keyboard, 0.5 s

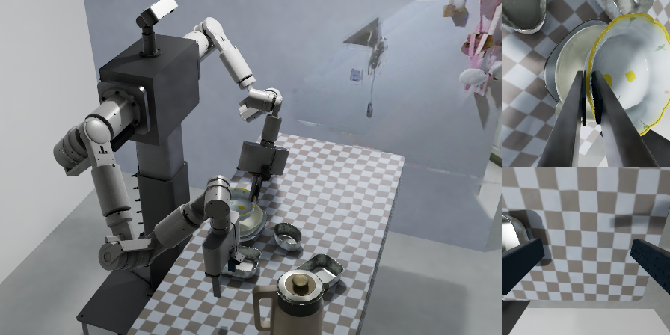R -73 1152 1138, 3 100 -1, -35 0 -94, 94. L 7 1161 1521, -24 90 -35, -87 -36 -32, 6. Camera 1280, 0 56 83, 100 0 0

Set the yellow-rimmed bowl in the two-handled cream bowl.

L> f24 x6
